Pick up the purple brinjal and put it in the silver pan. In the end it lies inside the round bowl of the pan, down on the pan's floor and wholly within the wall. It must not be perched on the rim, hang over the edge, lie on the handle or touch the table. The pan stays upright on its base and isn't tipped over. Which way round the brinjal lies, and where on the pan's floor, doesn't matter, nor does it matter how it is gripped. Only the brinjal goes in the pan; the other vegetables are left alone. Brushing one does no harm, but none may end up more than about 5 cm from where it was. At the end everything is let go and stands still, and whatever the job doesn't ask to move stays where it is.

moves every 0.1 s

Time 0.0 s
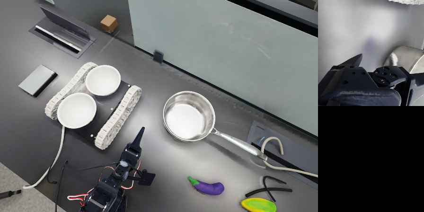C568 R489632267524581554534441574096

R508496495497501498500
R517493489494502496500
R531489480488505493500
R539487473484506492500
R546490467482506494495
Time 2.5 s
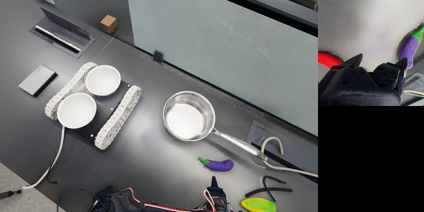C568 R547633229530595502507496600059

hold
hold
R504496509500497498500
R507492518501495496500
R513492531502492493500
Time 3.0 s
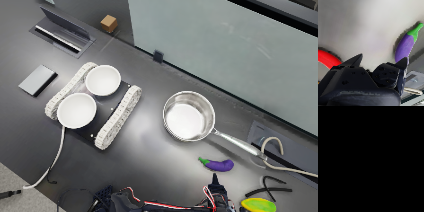C568 R549631233534594504502495600059

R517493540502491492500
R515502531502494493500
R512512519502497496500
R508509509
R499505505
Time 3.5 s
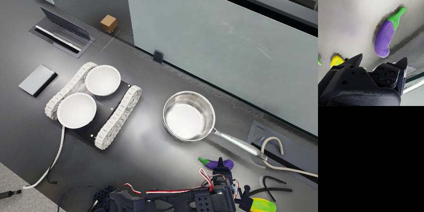C568 R556632243544589509493493600059

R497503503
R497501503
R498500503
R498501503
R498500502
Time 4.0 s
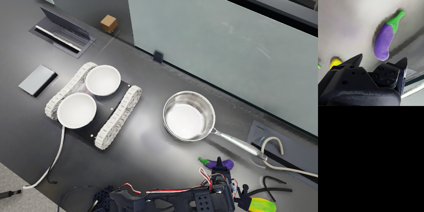C568 R555633244542590509494493600059

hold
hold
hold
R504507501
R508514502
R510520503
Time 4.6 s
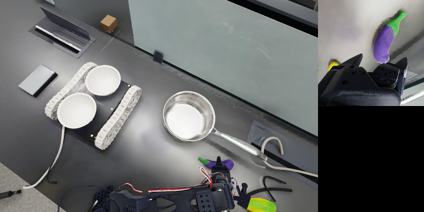C568 R556635244541591509494493600059

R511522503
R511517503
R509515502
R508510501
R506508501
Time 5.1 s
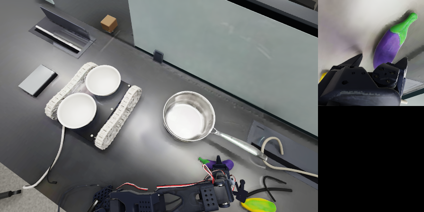C568 R559645246540591509494493600059

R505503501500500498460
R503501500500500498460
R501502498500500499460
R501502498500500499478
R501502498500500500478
